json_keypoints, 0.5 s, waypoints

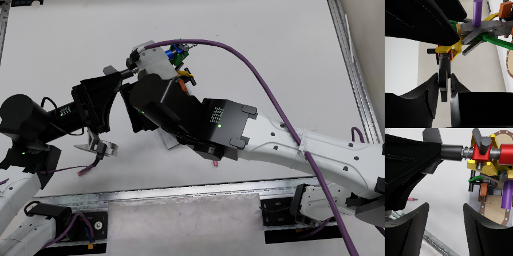R 231 70 246, 67 54 -50, 50 -83 -23, 50. L 280 117 260, 36 -93 0, 13 5 -99, 18. Camera -30 -28 804, 33 -1 -94, -7 -100 -1
{"right": {"points": [150.2, 5.0, 306.6, 213.2, 99.6, 254.5, 248.5, 40.9, 238.2]}, "left": {"points": [237.2, 229.5, 260.4, 282.5, 118.4, 241.1, 277.7, 116.4, 278.4]}}

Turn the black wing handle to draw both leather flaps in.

{"right": {"points": [150.3, 5.1, 306.8, 213.1, 99.9, 254.6, 248.8, 40.5, 238.1]}, "left": {"points": [237.3, 227.3, 263.6, 283.1, 116.4, 254.2, 278.0, 114.4, 273.5]}}
